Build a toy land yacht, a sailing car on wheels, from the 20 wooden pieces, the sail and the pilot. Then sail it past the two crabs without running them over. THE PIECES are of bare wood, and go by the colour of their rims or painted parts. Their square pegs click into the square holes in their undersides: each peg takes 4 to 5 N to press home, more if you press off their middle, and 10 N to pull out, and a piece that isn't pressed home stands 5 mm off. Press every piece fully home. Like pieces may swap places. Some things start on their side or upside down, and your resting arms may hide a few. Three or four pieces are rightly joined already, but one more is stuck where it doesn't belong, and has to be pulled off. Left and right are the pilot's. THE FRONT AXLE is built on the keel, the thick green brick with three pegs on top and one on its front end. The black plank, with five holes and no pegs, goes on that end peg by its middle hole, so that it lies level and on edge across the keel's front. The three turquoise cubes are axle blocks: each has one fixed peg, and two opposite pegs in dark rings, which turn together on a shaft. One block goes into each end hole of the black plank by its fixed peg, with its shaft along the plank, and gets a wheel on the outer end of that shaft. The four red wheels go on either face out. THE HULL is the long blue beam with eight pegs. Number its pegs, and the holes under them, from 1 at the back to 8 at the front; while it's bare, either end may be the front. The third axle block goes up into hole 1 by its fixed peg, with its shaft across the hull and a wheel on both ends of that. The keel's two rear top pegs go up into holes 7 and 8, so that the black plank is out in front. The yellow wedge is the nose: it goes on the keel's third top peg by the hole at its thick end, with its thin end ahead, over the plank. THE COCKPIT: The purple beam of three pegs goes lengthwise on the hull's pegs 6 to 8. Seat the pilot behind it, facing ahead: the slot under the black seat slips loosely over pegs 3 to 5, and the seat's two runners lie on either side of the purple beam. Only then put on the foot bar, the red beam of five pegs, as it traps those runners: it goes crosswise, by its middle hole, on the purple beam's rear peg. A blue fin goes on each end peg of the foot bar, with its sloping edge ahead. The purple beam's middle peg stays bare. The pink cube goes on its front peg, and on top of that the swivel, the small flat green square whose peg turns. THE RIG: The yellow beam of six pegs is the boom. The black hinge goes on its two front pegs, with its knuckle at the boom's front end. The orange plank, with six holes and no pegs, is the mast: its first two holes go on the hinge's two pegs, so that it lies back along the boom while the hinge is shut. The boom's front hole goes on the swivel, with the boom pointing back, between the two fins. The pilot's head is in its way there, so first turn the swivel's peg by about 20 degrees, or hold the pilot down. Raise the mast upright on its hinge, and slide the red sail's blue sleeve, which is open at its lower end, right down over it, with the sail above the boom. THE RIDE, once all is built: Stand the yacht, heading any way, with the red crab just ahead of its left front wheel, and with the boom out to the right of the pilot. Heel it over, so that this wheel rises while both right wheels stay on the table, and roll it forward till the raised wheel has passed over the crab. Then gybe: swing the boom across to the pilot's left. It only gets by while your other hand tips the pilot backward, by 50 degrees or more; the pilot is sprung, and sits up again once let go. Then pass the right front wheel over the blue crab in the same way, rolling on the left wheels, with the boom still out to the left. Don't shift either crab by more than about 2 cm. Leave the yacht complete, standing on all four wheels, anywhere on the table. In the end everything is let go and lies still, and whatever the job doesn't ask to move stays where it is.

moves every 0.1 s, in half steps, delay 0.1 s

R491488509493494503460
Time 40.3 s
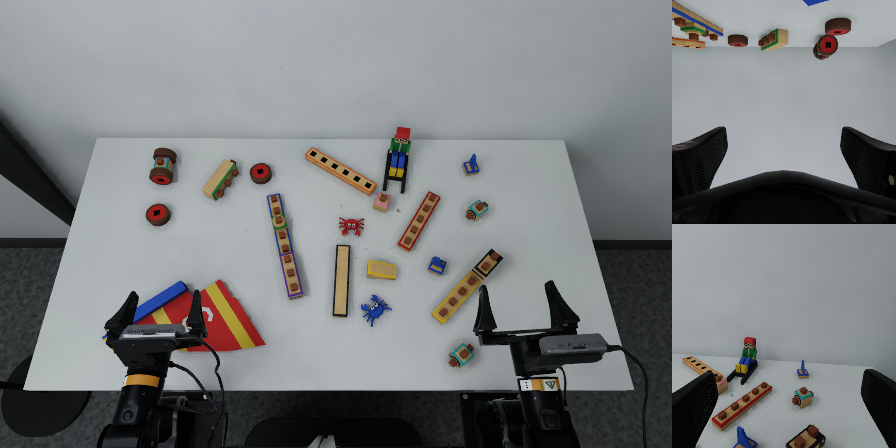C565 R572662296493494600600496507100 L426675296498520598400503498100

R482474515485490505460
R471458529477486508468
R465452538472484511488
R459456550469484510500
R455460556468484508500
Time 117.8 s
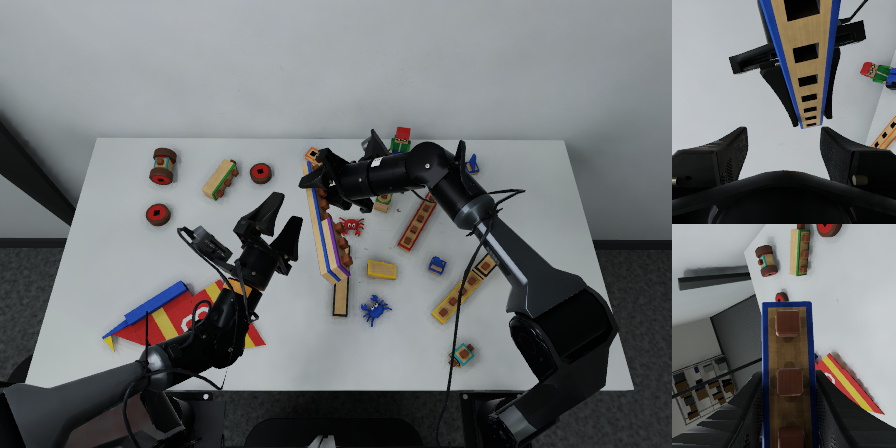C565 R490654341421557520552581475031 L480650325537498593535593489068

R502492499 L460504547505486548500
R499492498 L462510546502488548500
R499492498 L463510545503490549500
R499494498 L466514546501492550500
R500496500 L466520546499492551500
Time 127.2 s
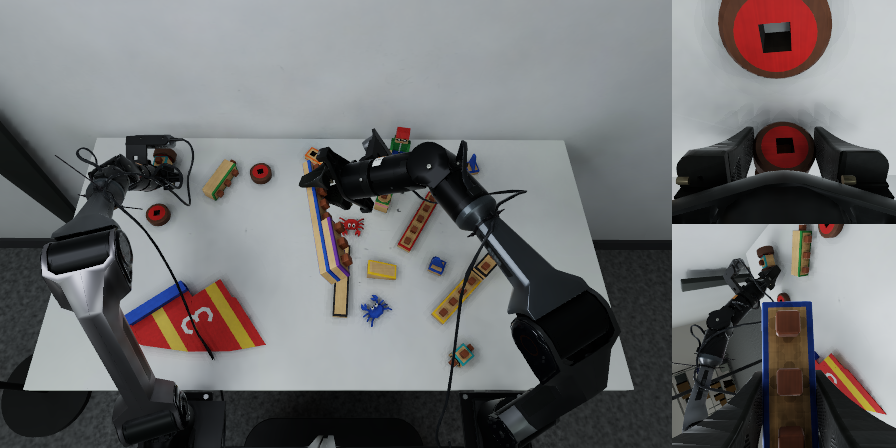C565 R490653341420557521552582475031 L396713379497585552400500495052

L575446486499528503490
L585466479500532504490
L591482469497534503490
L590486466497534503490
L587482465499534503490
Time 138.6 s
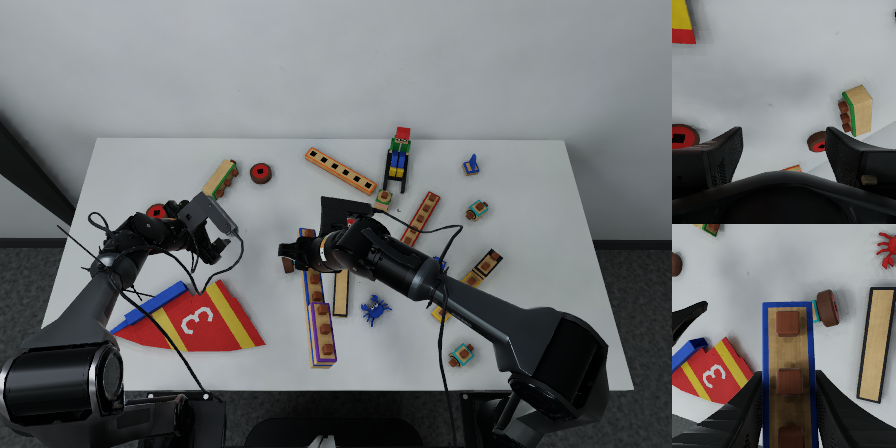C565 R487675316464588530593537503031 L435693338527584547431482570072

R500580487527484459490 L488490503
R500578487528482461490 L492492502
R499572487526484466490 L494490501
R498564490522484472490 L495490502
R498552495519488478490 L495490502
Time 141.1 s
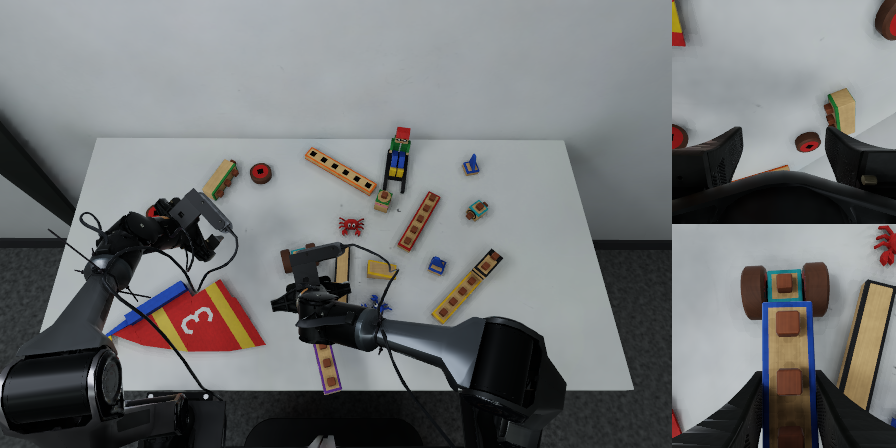C565 R485699309486587547597504523031 L433691339524584549429480568072

R503510503502496495490
R503510503502498495490
R503510503502498495490
R503510503502498495490
R503510503502496495490
R503510503502496495490
R503510503502496495490
R503510503502498495490
R503510503502498495490
R503508503502498495490
R503508503502498495490
R503508503502498495490
R503508503502498495490
R503508503502498495490
R503508503502498495490
R503506503
R503504501
hold
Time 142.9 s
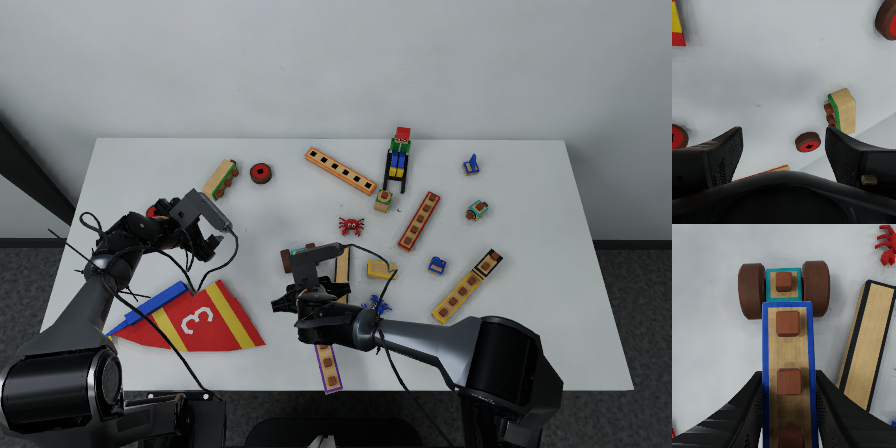C565 R485701309487587547597502524031 L433691339524584549429480568072

hold
hold
R495500513
R493500527
R488496541502500499490
R488494545504500498490
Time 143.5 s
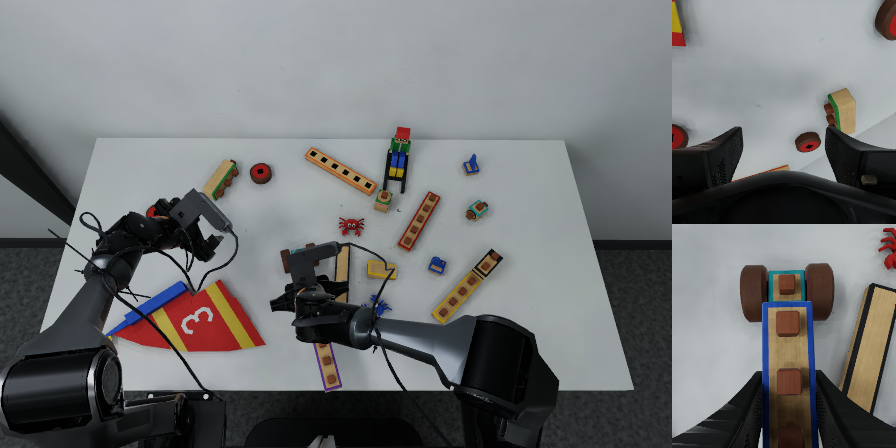C565 R484701311487587548597501525031 L433691339524584549429480568072

R491494533
R495496528
R497494528
R498494529501500497490
R498494525
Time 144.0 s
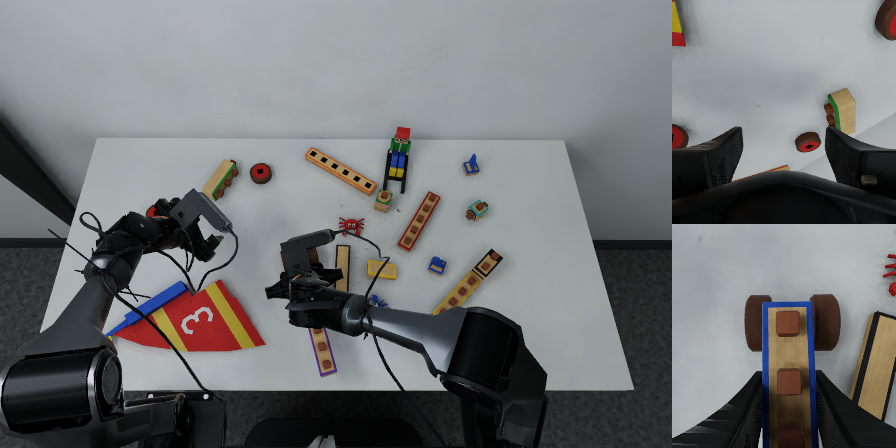C565 R482701317487586549597500526031 L433691339524584549429480568072

R499502516
R502508510
R502508505
R502508505
R502508505
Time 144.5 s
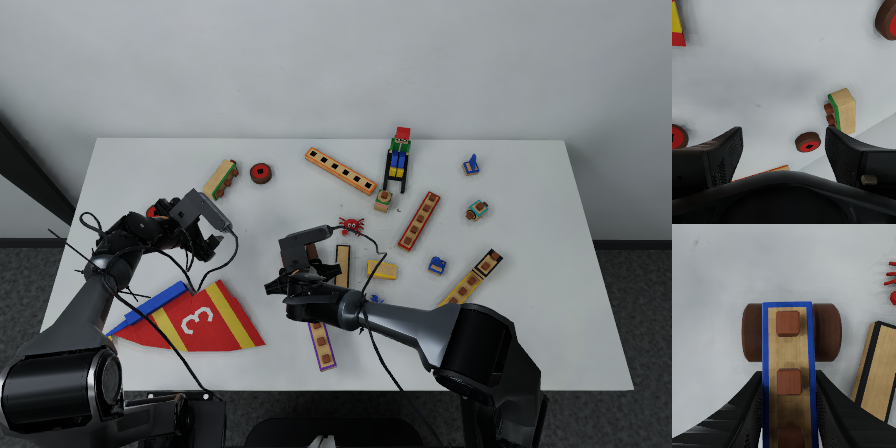C565 R481703318488586549596499526031 L433691339524584549429480568072

R502506505
R502504505
R502502505
R502500505
R502500505
R502500505
R502500505
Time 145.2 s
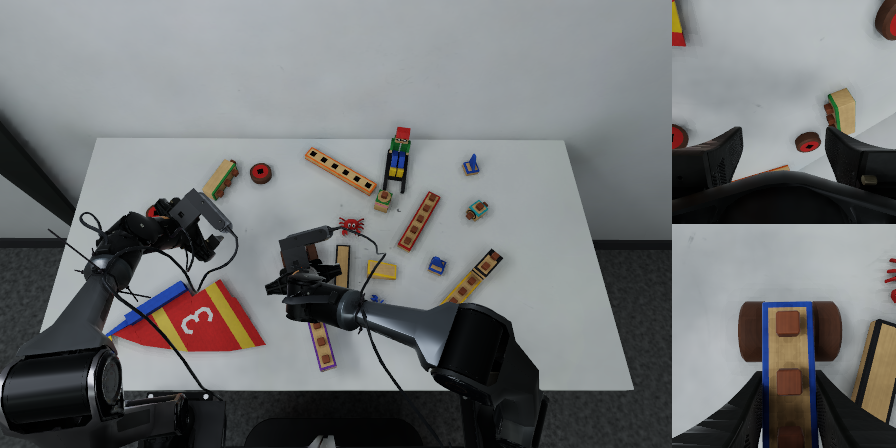C565 R482704319489587549597498526031 L433691339524584549429480568072

hold
hold
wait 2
R501498502501502502490
R500496504500504504490
R502498504
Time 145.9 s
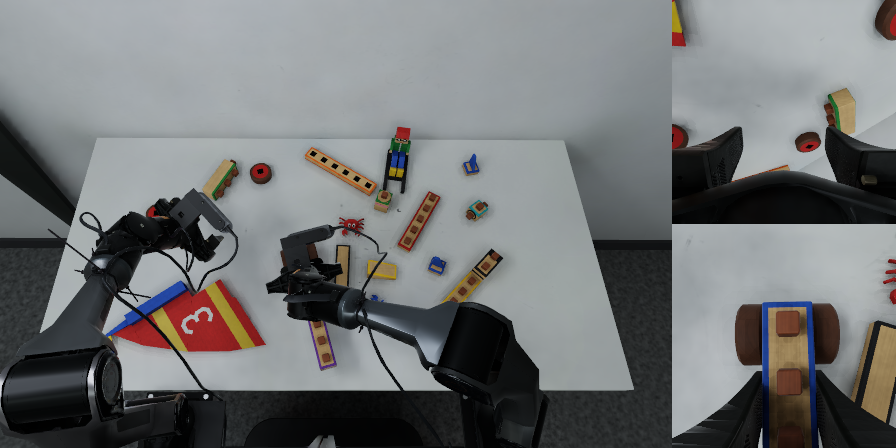C565 R482704319488586549597499525031 L433691339524584549429480568072

R501496502
R500496500
hold
R501496502
R501496502
R501496502
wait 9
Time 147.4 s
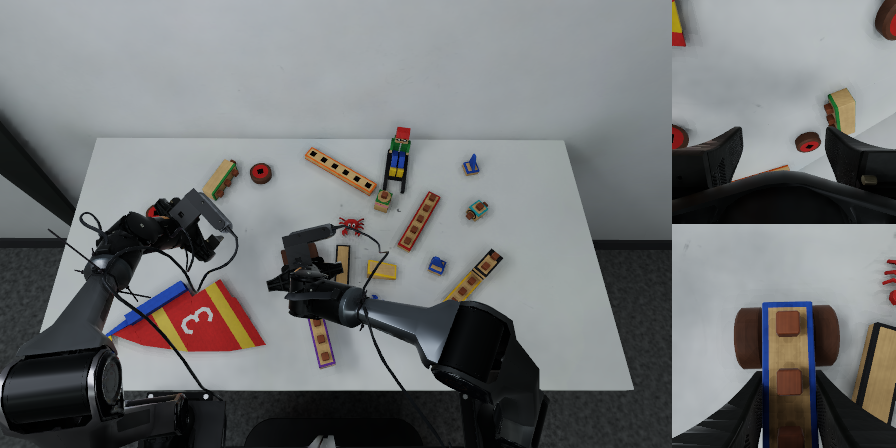C565 R482704320488586549597500524031 L433691339524584549429480568072

hold
hold
R499498498501498502490
R498498496
hold
hold
R499504498
R499504498
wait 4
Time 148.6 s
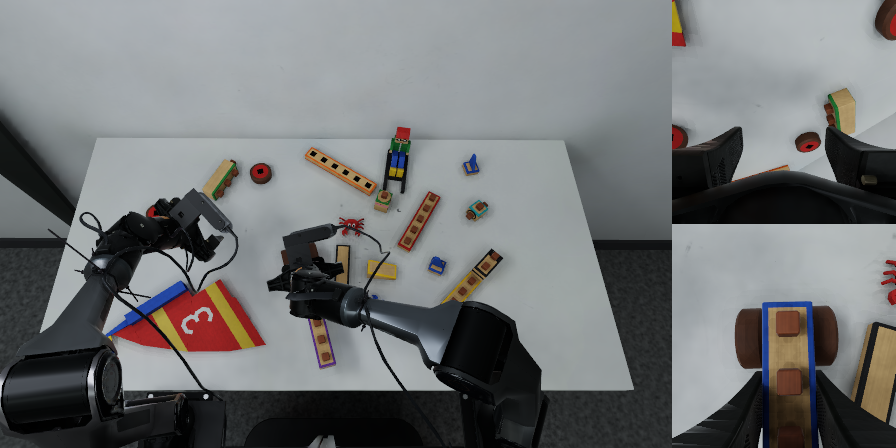C565 R482703320487586549597501524031 L433691339524584549429480568072

hold
hold
R498504501
R500504500
R500506500
R500508500
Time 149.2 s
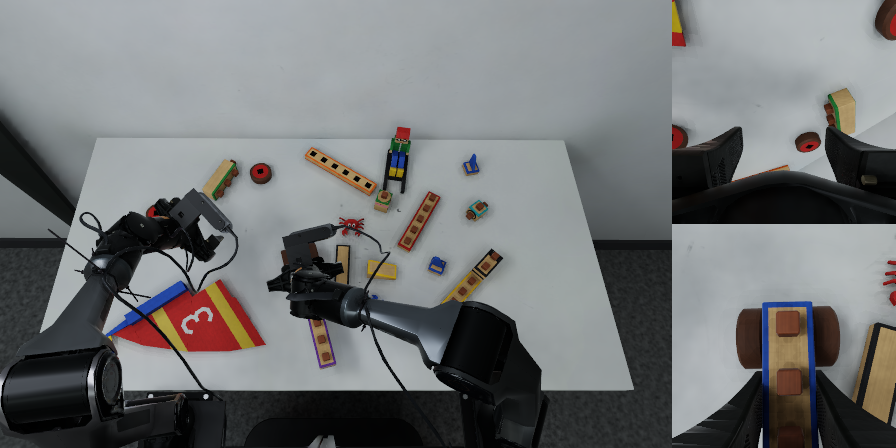C565 R482703320487586549597501524031 L433691339524584549429480568072

R500508500
R500508500
R502510499
R502512499
R504514498500500496490
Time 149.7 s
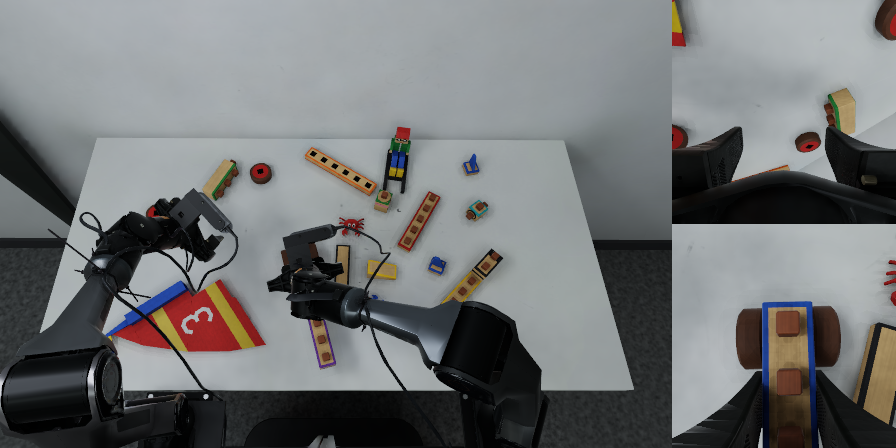C565 R482704320486586549597501524031 L433691339524584549429480568072

R504512498
R504512498
R504512498
R504512498
R504512498
R504512498
R504512498
R504510498
R504510498
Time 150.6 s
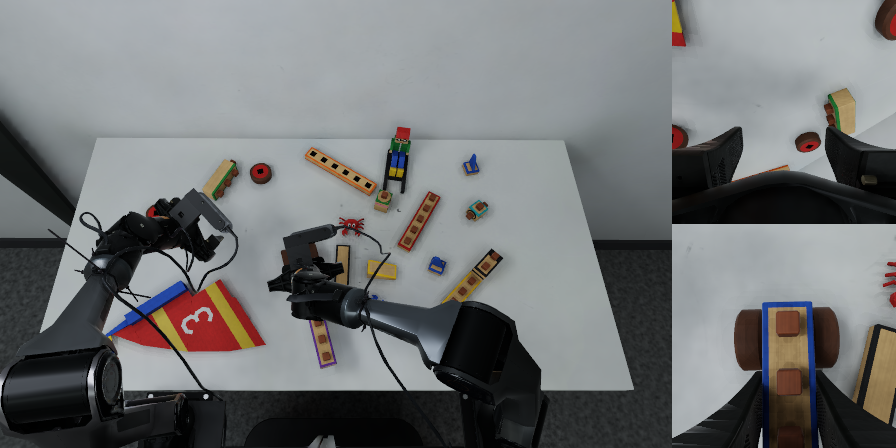C565 R482704320487586550597501524031 L433691339524584549429480568072

R501510497
R501510497
R501510497
R501508497
R501510497
R501510497
R501508497
R501508497
R501510497
R501510497
R501508497
R501508497
R501510497
R501510497
R501508497
R501508497
R500492496
R498474495
R502476481
R505482467
R507486462
R509488463
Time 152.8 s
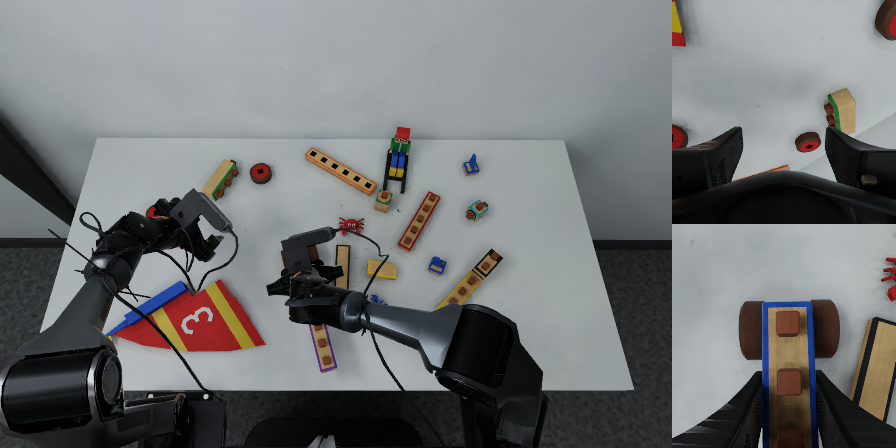C565 R482703317488586549597499525031 L433691339524584549429480568072

R511490471
R508488483
R507486486
R507486486
R508486483
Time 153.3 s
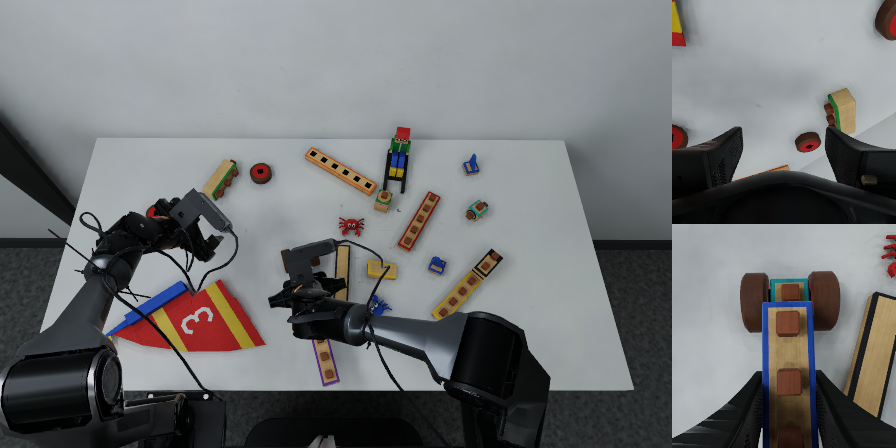C565 R484703312488586549597500525031 L433691339524584549429480568072

R508488483
R508488483
R506488489
R504486494
R502486499
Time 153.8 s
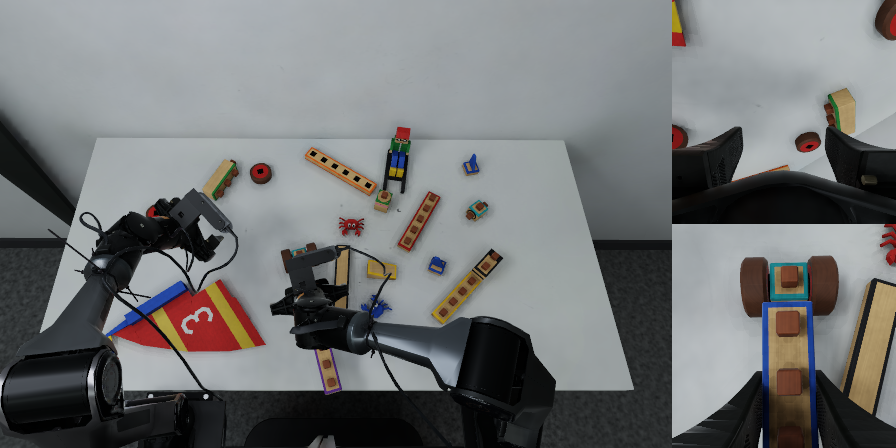C565 R484703309488586549597500525031 L433691339524584549429480568072

R503486501
R503488501
R503488501
R503488501
R503488501
R503488501
R503490501
R502492499
R502496499
hold
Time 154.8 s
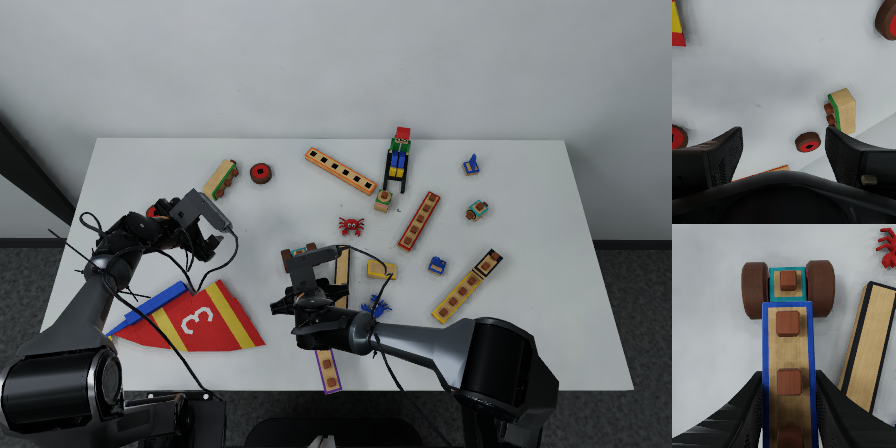C565 R485702309488586550597500524031 L433691339524584549429480568072

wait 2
R496498515
R492498530502498499490
R488498541
R489502543
R492508535
R493508527
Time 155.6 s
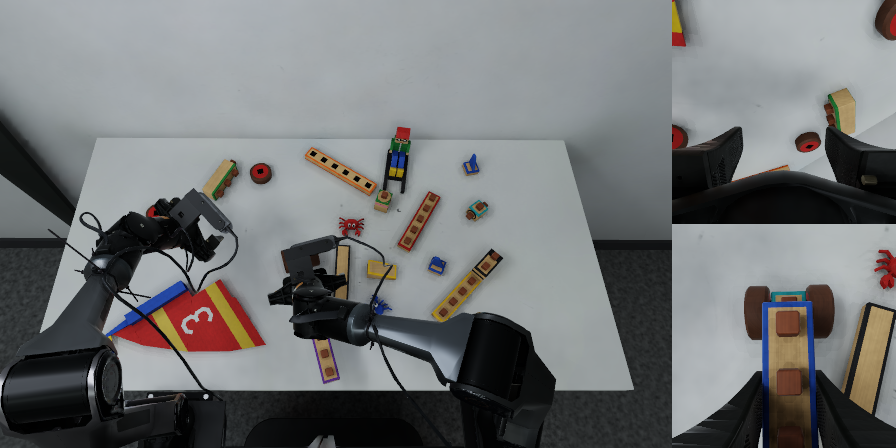C565 R483700314487585551597500525031 L433691339524584549429480568072

R493510523
R492508521
R492508521
R491508519
R492512512
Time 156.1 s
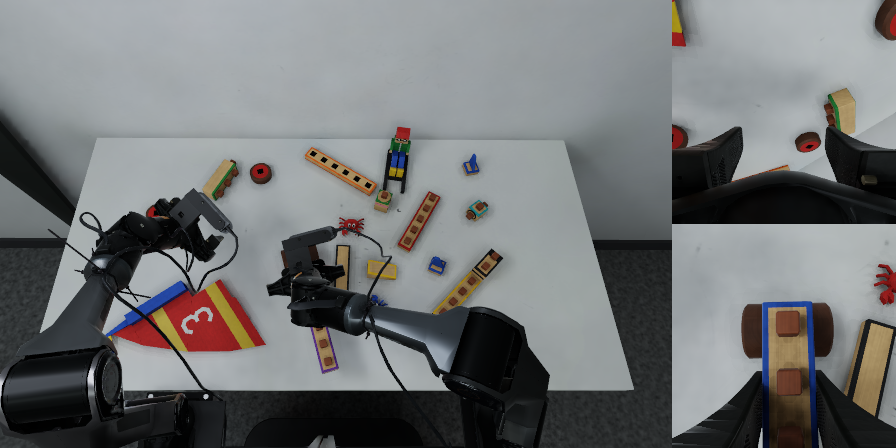C565 R483700318487585551597500525031 L433691339524584549429480568072

R494514507
R495516504
R495518504
R495516504
R495514504
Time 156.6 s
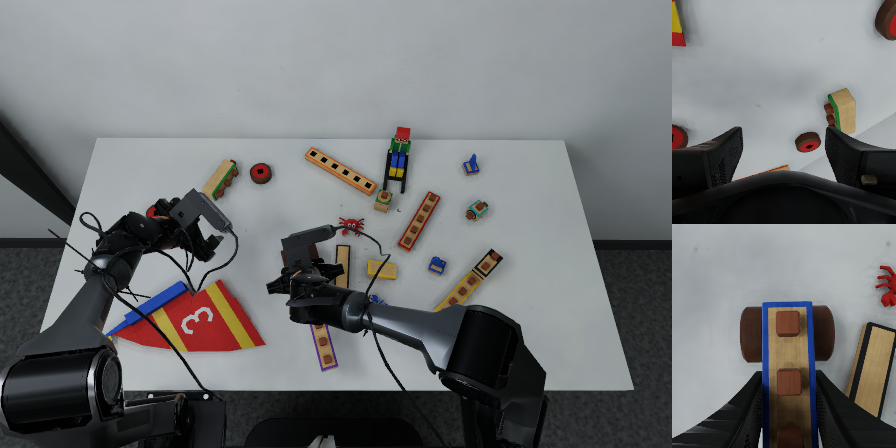C565 R482701319488585551597499525031 L433691339524584549429480568072

R498514505
R498512505
R498512505
R497512503
R497512503
R497512503
R497512503
R497512503
R497510503
R497506503
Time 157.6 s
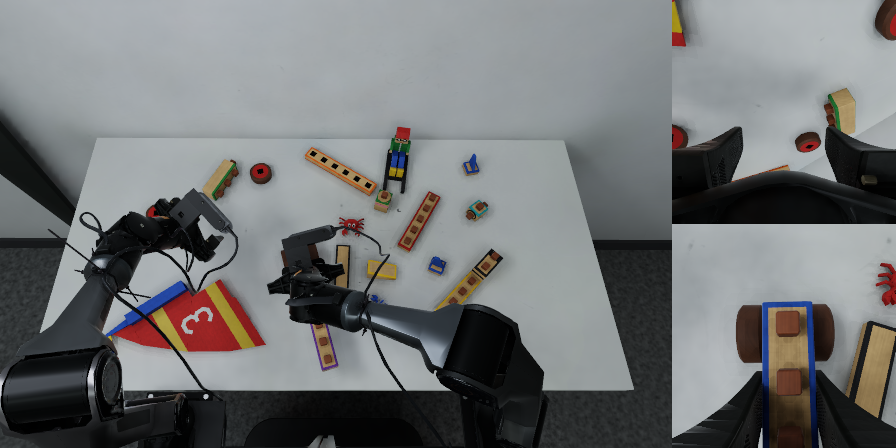C565 R483702319488586550597498525031 L433691339524584549429480568072

R496502502
hold
hold
hold
hold
hold
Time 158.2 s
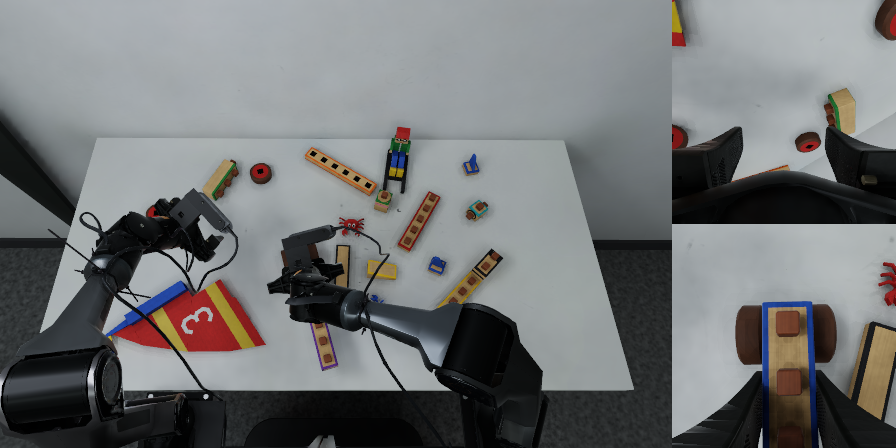C565 R482703319488586550597499525031 L433691339524584549429480568072

hold
R496502502
R497504503498498501490
R497502503
R496500502
R496498500
R496498500
